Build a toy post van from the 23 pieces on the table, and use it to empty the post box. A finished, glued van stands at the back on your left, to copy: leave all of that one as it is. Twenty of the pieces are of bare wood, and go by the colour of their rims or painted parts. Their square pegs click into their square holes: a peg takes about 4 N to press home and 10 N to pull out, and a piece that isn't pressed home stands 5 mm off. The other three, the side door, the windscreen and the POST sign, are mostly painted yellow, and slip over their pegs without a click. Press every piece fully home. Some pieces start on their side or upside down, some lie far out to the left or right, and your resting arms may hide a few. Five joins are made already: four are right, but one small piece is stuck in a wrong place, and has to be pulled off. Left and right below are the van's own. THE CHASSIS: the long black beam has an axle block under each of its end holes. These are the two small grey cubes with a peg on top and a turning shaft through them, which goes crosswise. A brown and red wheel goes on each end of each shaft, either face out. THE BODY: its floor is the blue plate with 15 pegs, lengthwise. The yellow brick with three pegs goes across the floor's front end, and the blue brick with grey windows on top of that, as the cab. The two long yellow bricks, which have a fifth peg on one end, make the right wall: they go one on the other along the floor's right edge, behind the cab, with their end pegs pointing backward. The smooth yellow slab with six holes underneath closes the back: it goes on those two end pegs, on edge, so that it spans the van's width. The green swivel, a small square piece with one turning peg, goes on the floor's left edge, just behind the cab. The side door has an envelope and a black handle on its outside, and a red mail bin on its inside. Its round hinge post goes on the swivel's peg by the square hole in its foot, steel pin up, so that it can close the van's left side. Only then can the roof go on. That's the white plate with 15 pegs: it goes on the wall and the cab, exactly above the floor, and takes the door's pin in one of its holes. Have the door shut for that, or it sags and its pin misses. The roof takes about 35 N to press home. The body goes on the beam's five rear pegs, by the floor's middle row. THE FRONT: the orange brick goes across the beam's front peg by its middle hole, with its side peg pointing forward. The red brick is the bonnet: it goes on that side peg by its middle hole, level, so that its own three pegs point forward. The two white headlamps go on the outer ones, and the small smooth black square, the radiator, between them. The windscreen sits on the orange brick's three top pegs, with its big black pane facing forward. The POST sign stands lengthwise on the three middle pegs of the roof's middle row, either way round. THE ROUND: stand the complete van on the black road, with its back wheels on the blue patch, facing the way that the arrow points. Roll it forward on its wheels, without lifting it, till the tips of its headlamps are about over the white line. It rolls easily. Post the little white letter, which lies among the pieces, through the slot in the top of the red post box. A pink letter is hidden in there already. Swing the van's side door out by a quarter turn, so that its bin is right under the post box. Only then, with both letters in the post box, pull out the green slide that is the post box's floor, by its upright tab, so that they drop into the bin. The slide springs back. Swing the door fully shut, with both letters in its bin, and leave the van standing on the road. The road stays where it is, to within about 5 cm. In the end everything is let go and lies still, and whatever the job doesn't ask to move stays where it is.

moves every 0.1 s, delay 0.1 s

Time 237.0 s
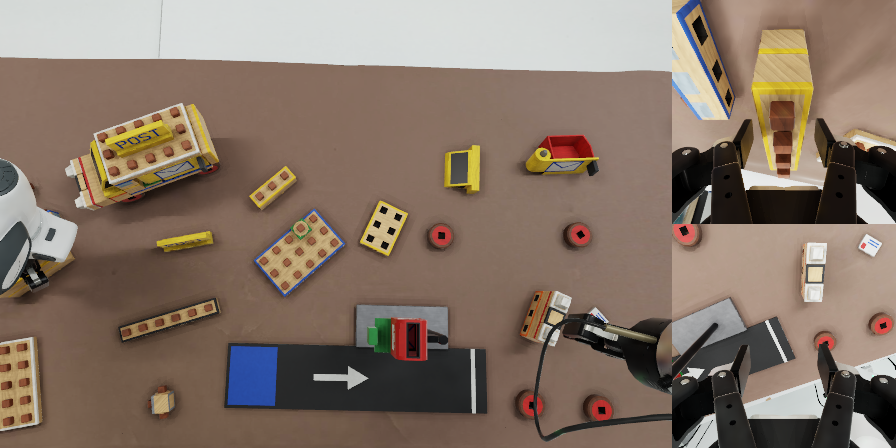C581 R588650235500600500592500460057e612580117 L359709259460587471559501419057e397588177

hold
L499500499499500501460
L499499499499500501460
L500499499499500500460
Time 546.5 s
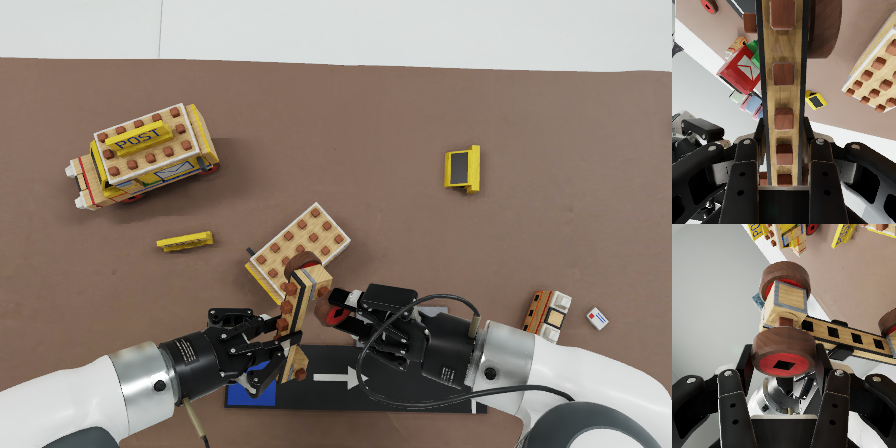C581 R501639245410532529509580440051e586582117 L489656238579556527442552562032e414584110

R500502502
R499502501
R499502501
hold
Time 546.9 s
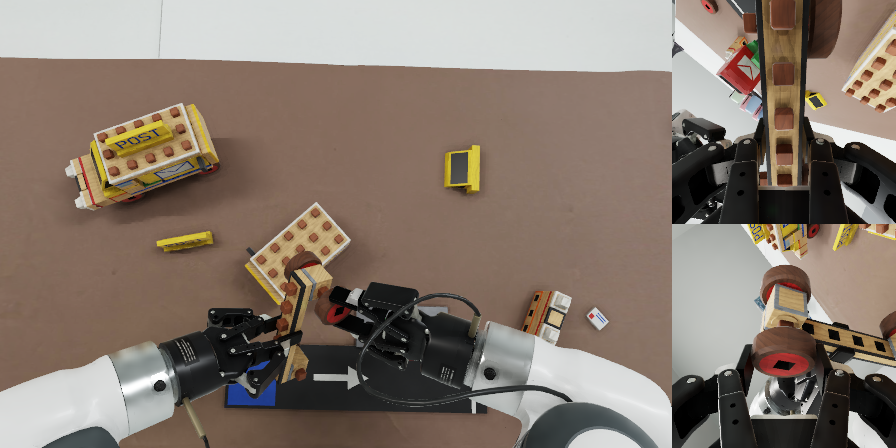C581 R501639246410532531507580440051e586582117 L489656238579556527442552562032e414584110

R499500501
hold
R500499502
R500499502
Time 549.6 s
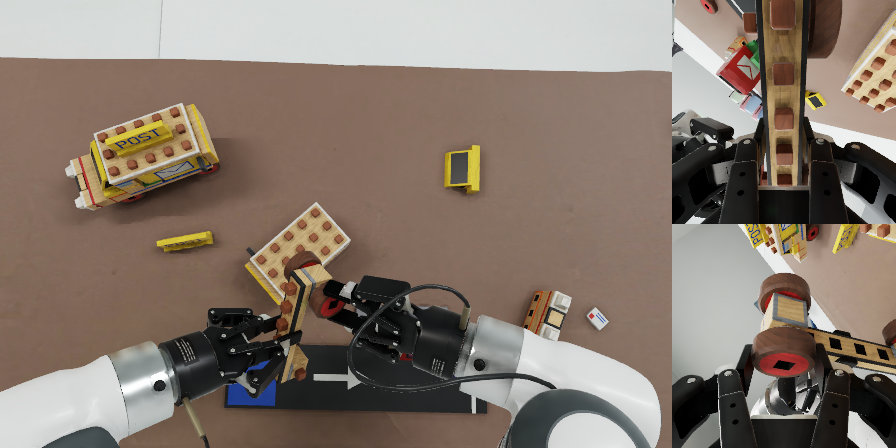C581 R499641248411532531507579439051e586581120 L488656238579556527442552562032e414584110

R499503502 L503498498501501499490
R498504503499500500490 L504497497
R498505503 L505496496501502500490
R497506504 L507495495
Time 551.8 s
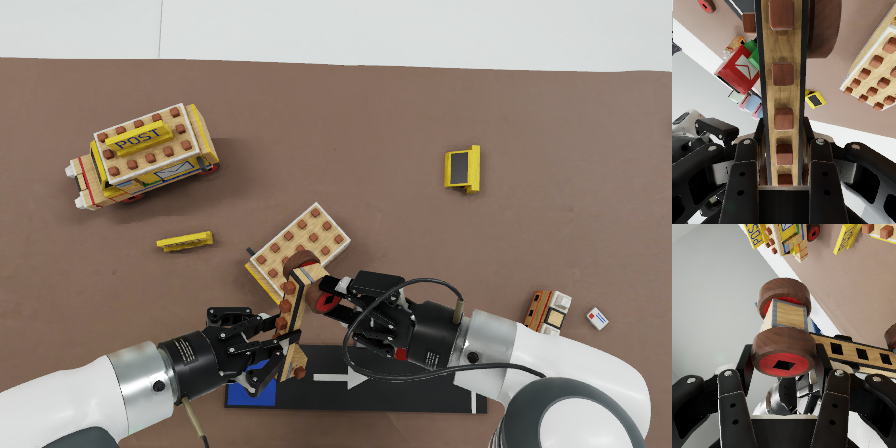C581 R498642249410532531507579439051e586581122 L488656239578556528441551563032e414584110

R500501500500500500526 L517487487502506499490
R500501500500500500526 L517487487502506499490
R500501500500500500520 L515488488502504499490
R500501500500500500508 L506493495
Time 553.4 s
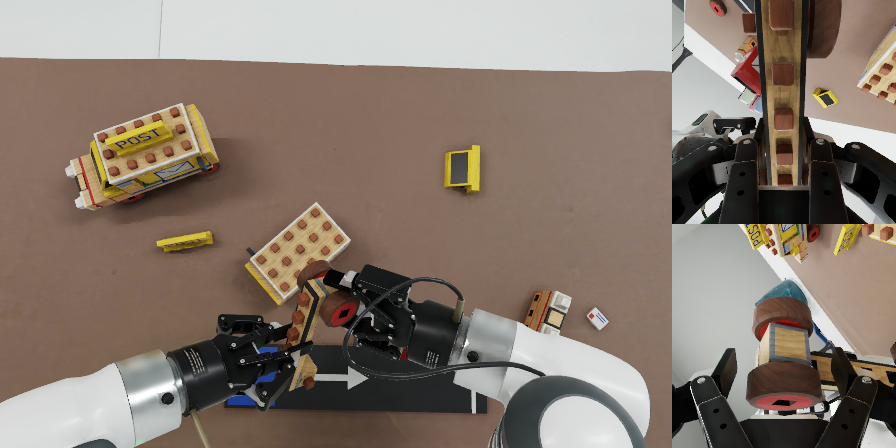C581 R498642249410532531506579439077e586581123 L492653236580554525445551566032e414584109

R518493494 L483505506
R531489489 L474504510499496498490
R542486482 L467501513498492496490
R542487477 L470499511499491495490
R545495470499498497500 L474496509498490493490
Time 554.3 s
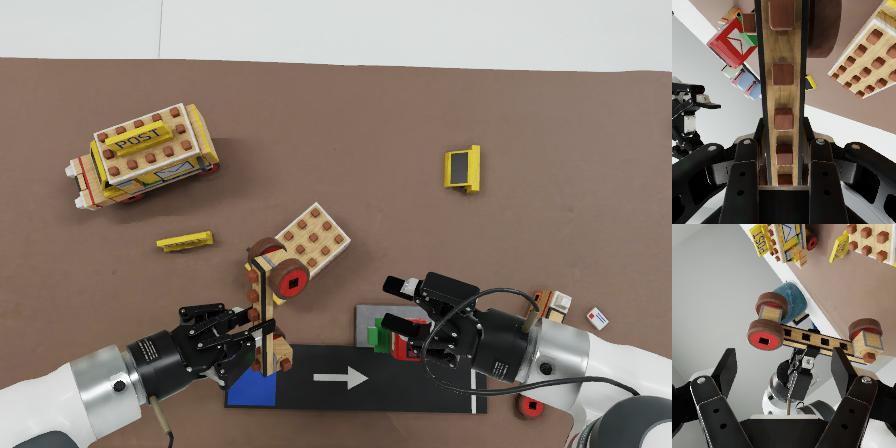C581 R517639247411532532507580440077e587583113 L479652242580547538440560553032e414585106

R544525464494495489500 L480491508497486491490
R532519471494496492500 L485494506498490493490
R532520473494496491500 L485493506498491493490
R535523472493495489500 L483492508498490491490
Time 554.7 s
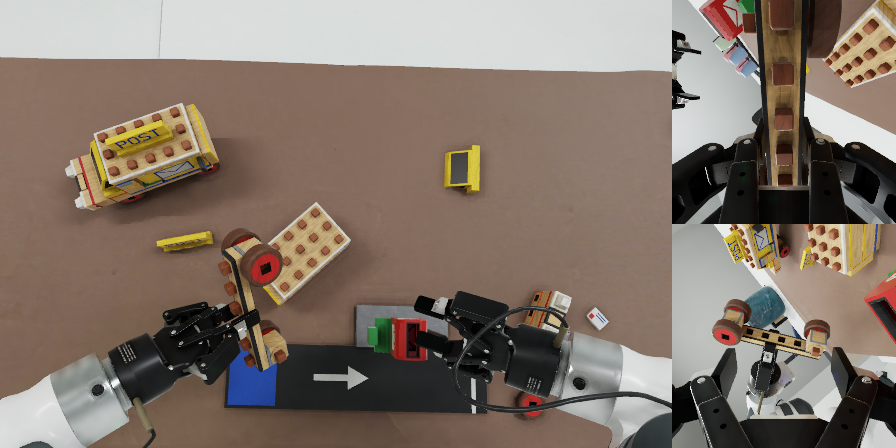C581 R528645241412540527516577439077e587584109 L474650245578541547439566543032e414587103

R541527471492495487500 L480490510497489490490
R533520475493497490500 L484493507498492493490
R534521474492496490500e499505489 L483492507498493494490
R535524472491495488500e499504491 L482490508499494494490
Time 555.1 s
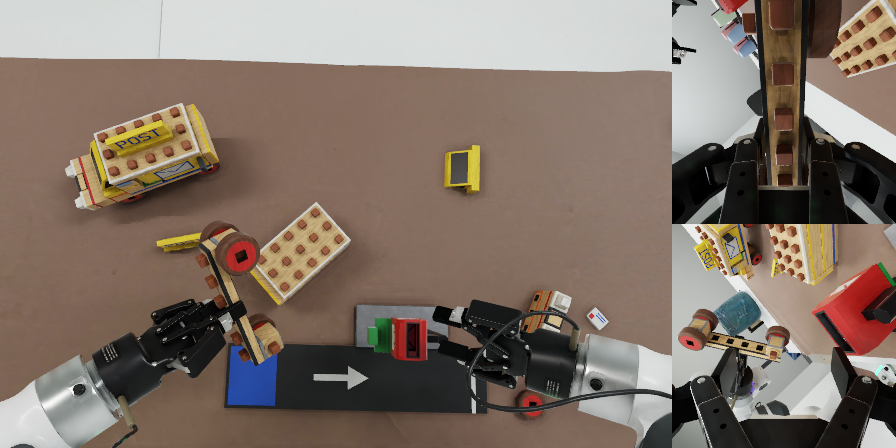C581 R536652237416550521527573437077e587584109 L470648248577536553442573536032e413587102

R540527470490494486500 L480489510499494494490
R542529470490493485500 L485492507499496496490
R543530470489493485500 L491495504499497497490
R541529472489493485500 L496497501
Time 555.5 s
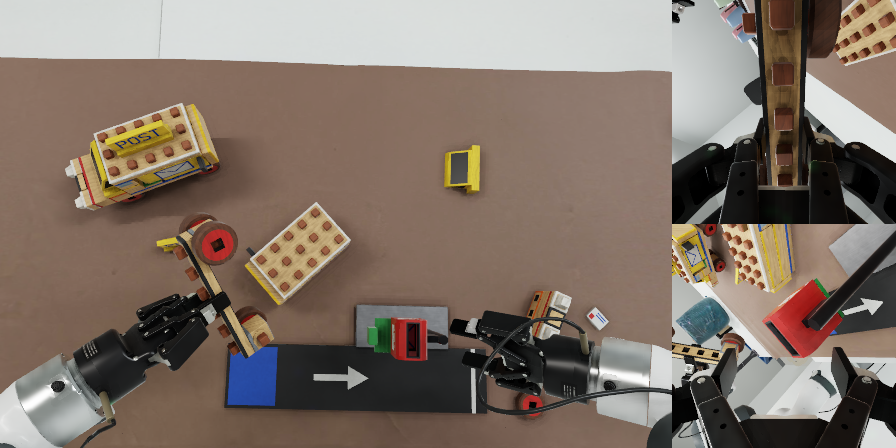C581 R546660232422561513541565436077e587584110 L465645250576532557443576532032e413587102

R541530473488492486500 L498498500
R542531474488492485500 L498499499
R540529476488492487500 L498499499e493499500
R540528477488491487500 L498499499e492499500
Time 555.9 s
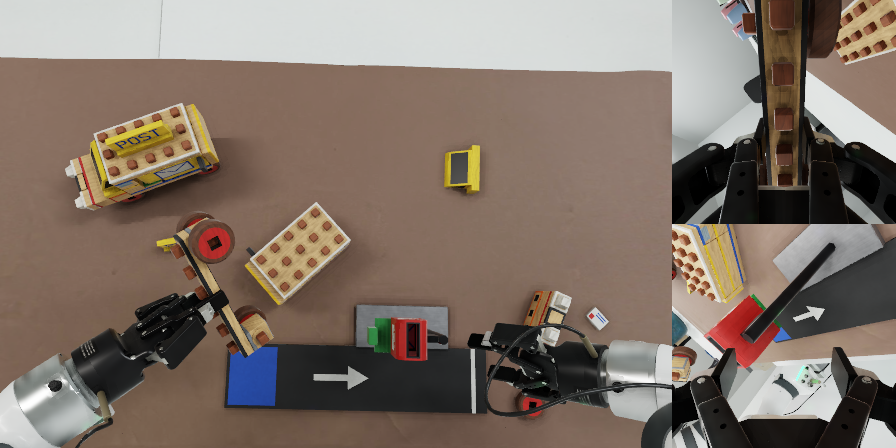C581 R557669226432573502555553435077e586584112 L465645250576532557444577531032e413587102

R541527477487490487500
R541526478488490488500 L501501498
R542527478487490488500 L501502498
R543528478487490488500 L501502499
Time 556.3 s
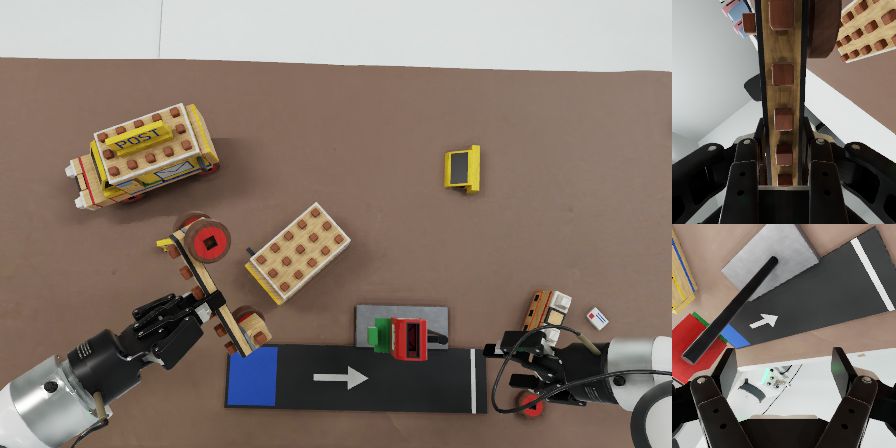C581 R567677221442581490566540436077e587582117 L464644250575531558445577531032e412587102

R543528477487490488500
R543529476487490488500
R543529476487490488500
R543529475487490488500
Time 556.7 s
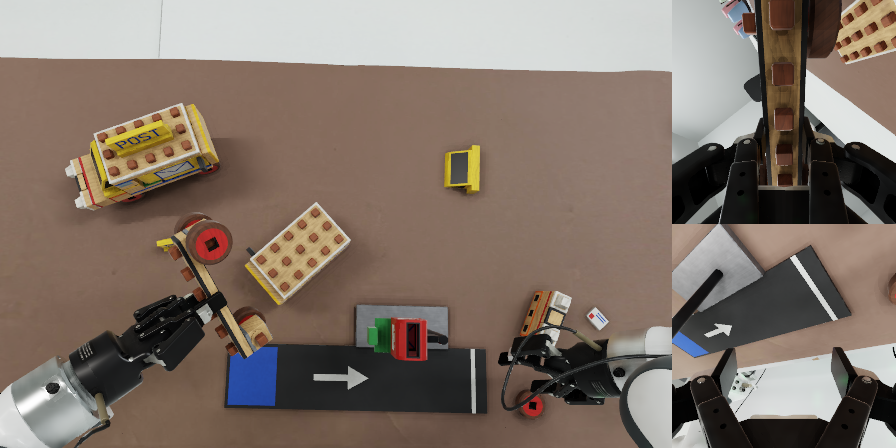C581 R579687215454586476577524441077e589580124 L465645250575531558445577530032e411587102

R533520481490493491500
R533521482491494492500
R537523481491494492500
R542528479490493490500
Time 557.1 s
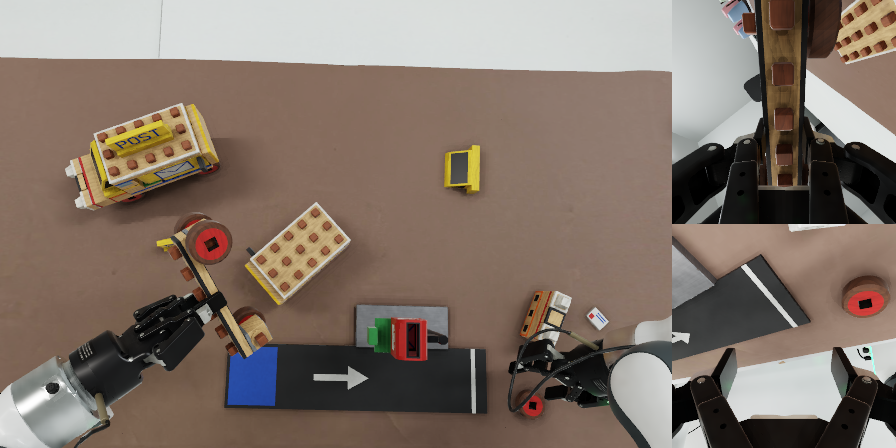C581 R586693212461586468582516444077e590579130 L465645250575531558445577531032e411587102

R534523482492495492500
R529524481493496494500
R527524480494496494500
R527524479494496494500
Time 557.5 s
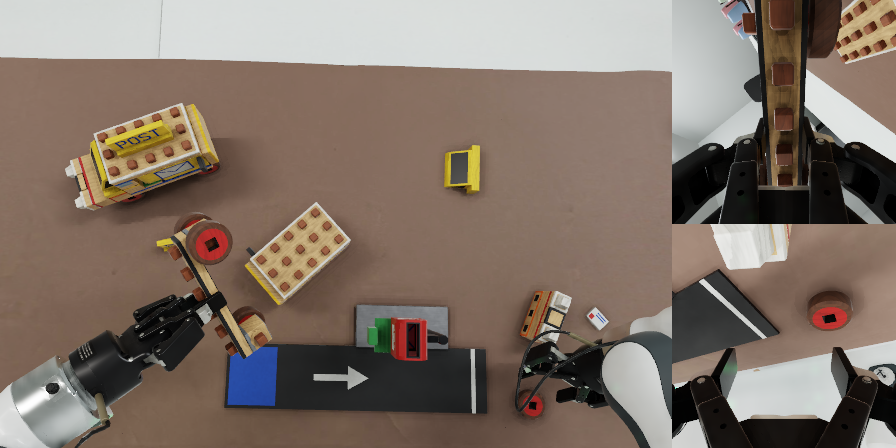C581 R593699209467586461585509448077e593578136 L465645250575531558444577531032e411587102

R526522479495497494500
R523518481495498494500
R519516482496498495500
R515514484497498496500
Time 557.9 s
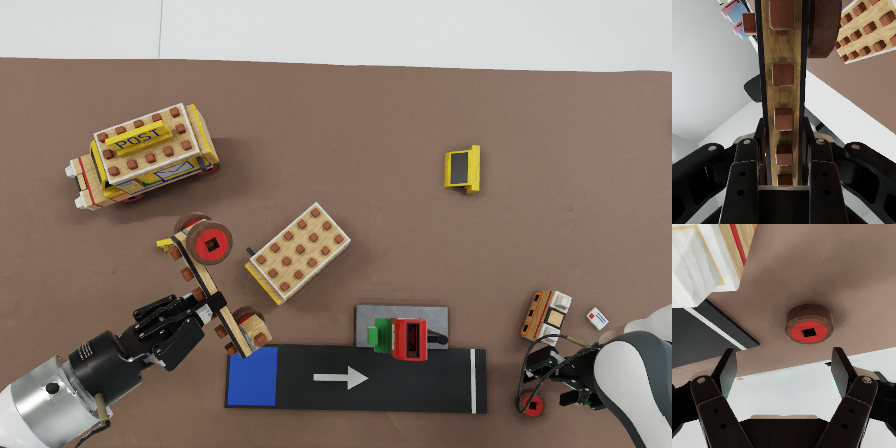C581 R597705205470585458586506449077e595577139 L465645250575532558444577531032e411587102

R513513484497499496500
R513512484498499496500
R513512484498499496500
R512512484498499496500
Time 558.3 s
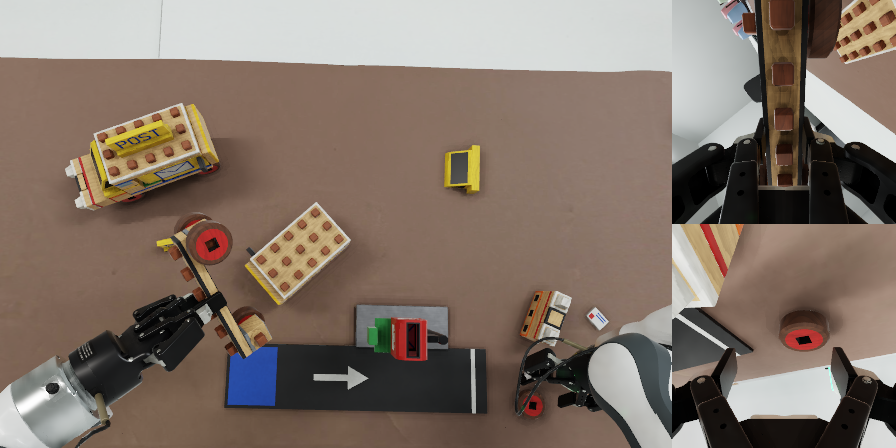C581 R597708204470586458586505450077e595577140 L465645250575532558444577531032e411587102

R511510485497499496500
R511507487497499496500
R511505488497499497500
R511504489498499497500
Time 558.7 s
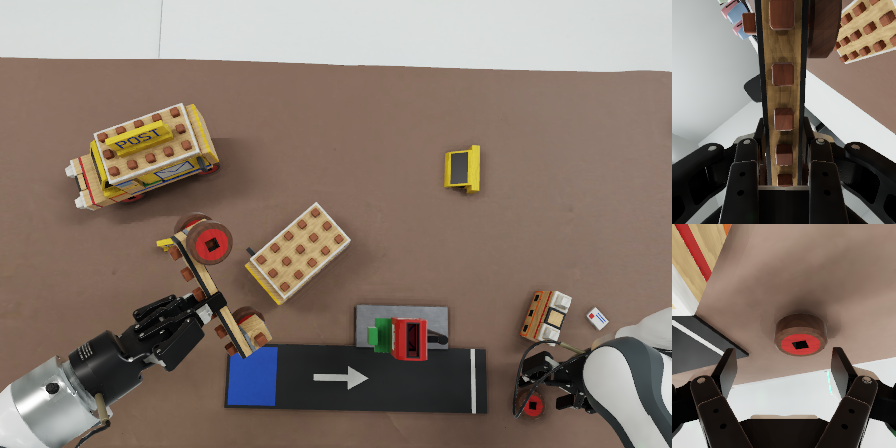C581 R597710203471586458586505450077e595577140 L465645250575532558444577531032e411587102

R512504490498500497500
R512504490498500497500
R511503491498500497500
R507501493498500497500
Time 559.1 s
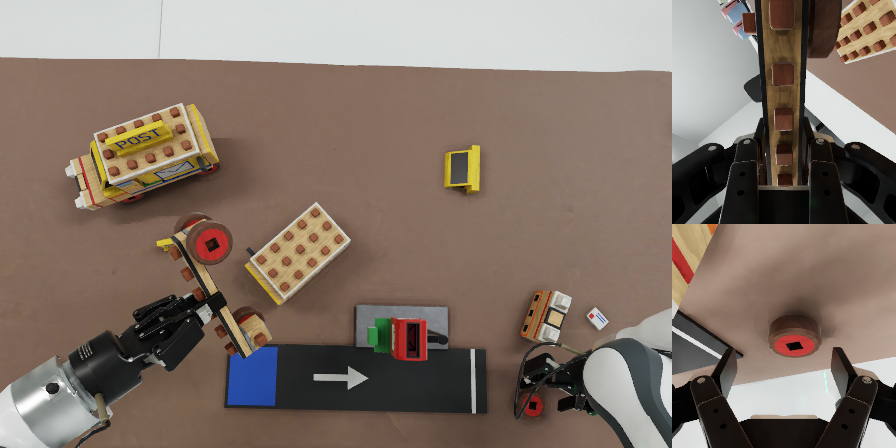C581 R599711201472585456587503450077e595577140 L465645250575532558444577531032e411587102

R504500497
hold
hold
hold
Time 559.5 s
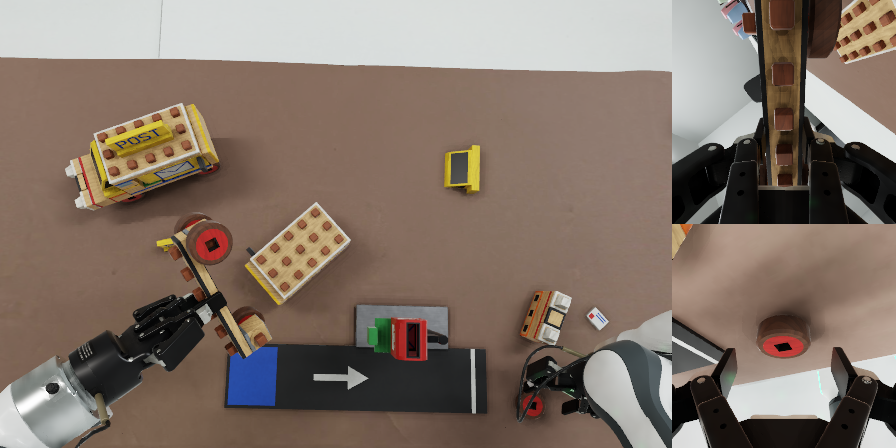C581 R600711200473585455587502451077e595577141 L465645250575532558444577531032e411587102

hold
R497505497
R495510495
R495512493
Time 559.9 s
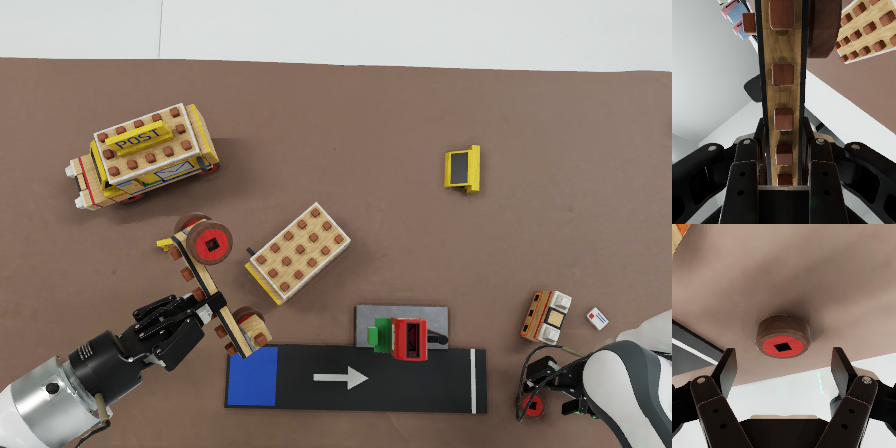C581 R600711200474585455587501450077e595577141 L465645250575532558444577531032e411587102

R494513493500501500500
R493513494
R492512496
R491511497
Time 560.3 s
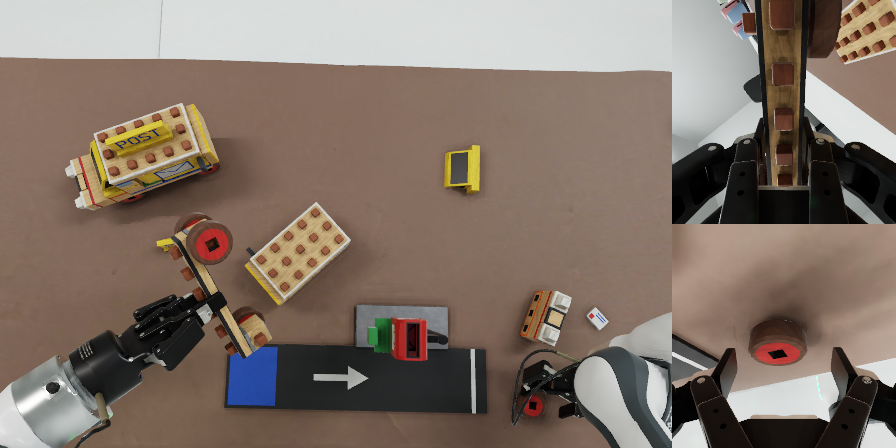C581 R600715198475586455587499450077e595577141 L465645250575532558444577531032e411587102

R491511497500502502500
R490511498500502503500
R490510498501502503500
R489508500501502503500
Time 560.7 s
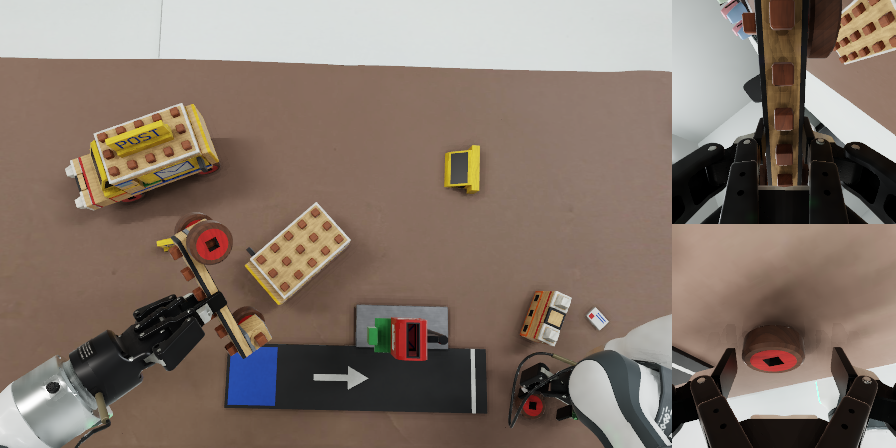C581 R600717196476586455587499450077e595577141 L465645250575532557444577531032e411587102

R489505501501502503500
R489503502501502503500
R489503503501502503500
R489503503501502503500
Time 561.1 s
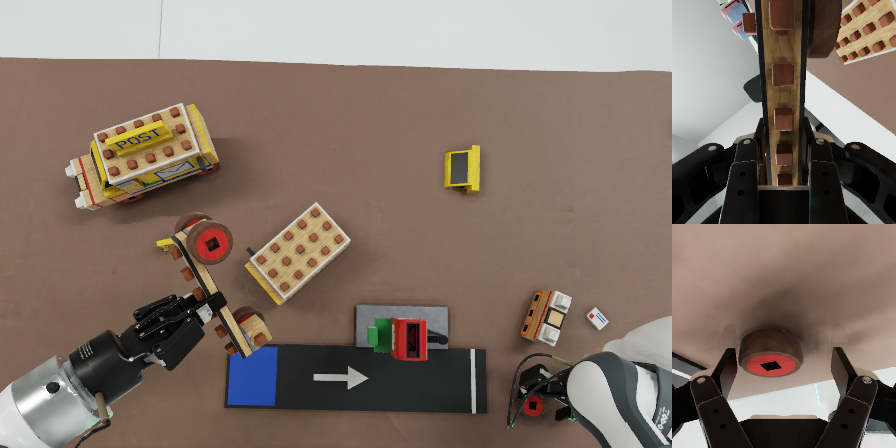C581 R600718196475586455587499450077e595577142 L465645250575532558444577531032e411587102

R491502502
R494502501
R497501500
hold
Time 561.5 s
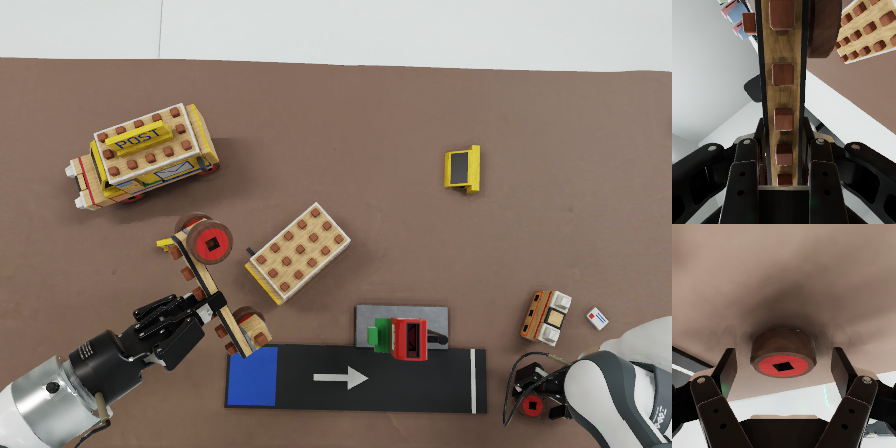C581 R598718196473586456586501449077e596577142 L465645250575532558444577531032e411587102

hold
hold
R501499500500500500460
R501499500500500500460
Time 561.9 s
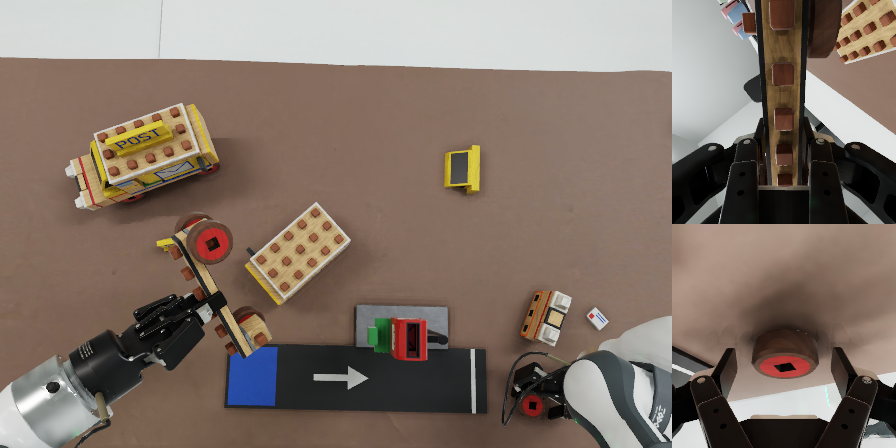C581 R598719196473586456586501449076e596577142 L465645250575532557444577531032e411587102

R501499500500500500460
R501499500500500500460
R501500500500500500460
R501500500500500500460
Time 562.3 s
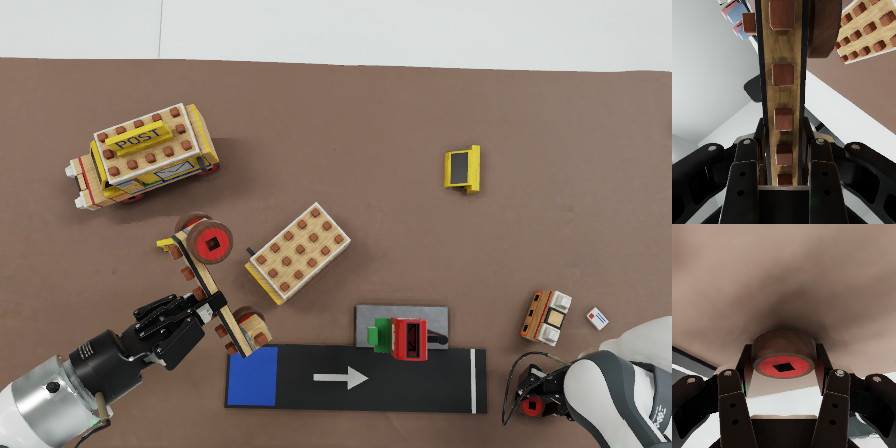C581 R598719196473586456586501448051e596577142 L465645250575532557444577531032e411587102

R501500500500500500460
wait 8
R500490500
R500480500
R495461501500501500490
R491444503
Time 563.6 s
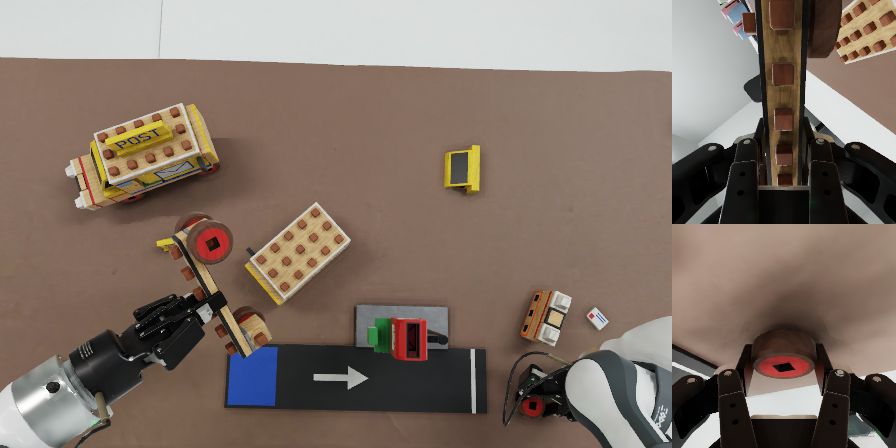C581 R597716196472585455586501448051e595578140 L465645250575532557444577531032e411587102

R485429506503504501490
R479422507505508501490
R474419507506511502490
R472420505506513502490
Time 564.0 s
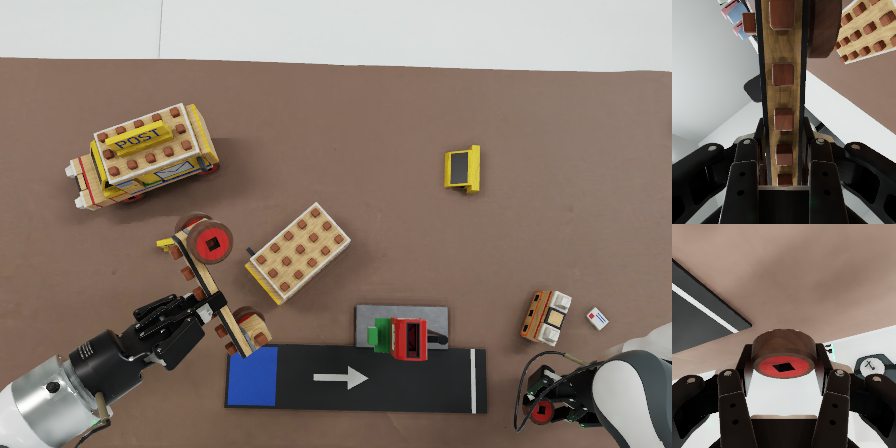C581 R592697199466584458583506445051e590579128 L465645250575532557444577531032e411587102

R470422505506514503490
R469423504505515504490
R468424505504516506490
R468425505504517507490
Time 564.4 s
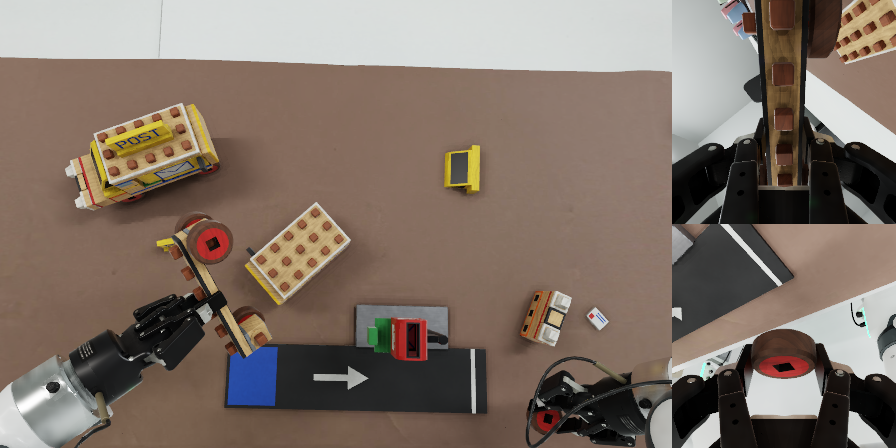C581 R584678202458585467576513437051e584583115 L465645250575532557444577531032e411587102

R464428506503517508490e493516465
R460431507503518508490e494516468
R451438508502518509490
R445444509501518510490
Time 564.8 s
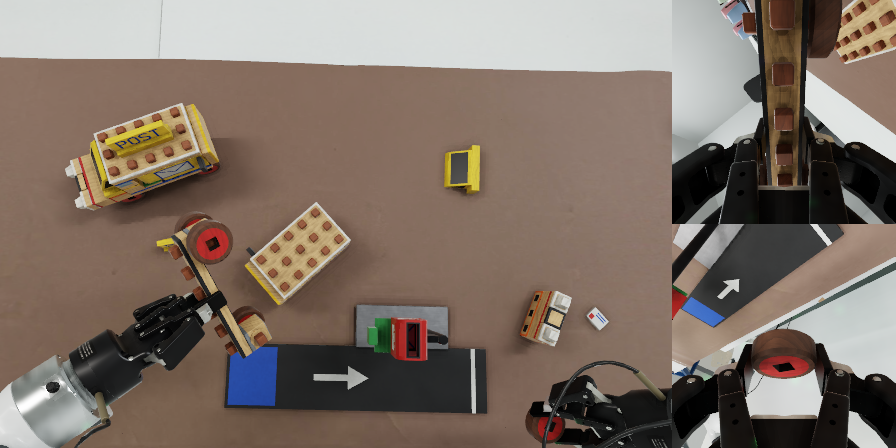C581 R574657206445581479563523426051e583587106 L465645250575532558444577531032e411587102

R446458507500515509490
R449470506500513508490
R451479506499512506490
R465488505499510503490
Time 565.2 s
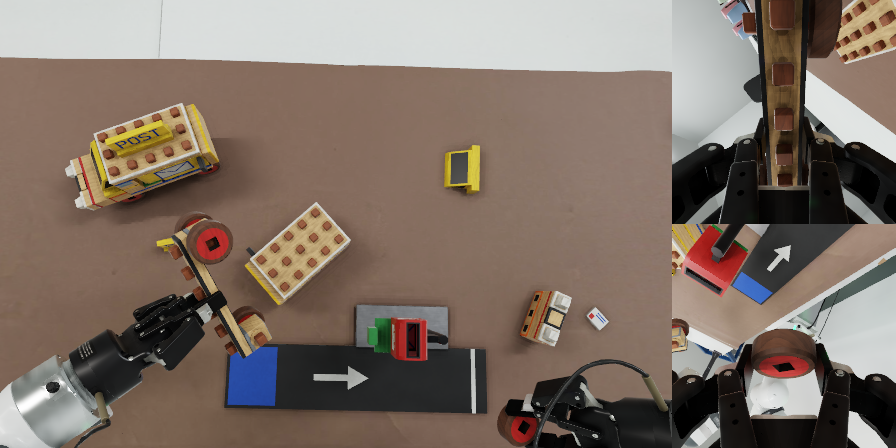C581 R558644209433574488549532419051e582589101 L465645250575532558444577531032e411587102

R465494506499510503490
R462496507499511505490
R455498508499512506490
R466501504499510504490
